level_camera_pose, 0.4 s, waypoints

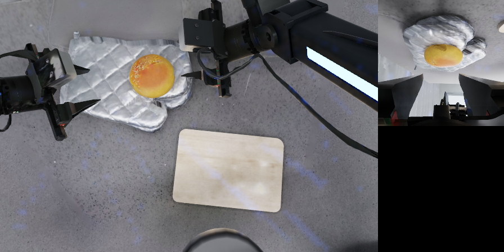R -4 606 239, -77 64 -3, 7 4 -100, 57. L -180 587 181, 73 61 30, -37 -2 93, 57. Camera 723, 0 98 18, 100 0 0
R499652310423564497507504400057 L455647295573561530463498593057

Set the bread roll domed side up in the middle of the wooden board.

R495656309424564487516499401056 L457652300575563519475500597056
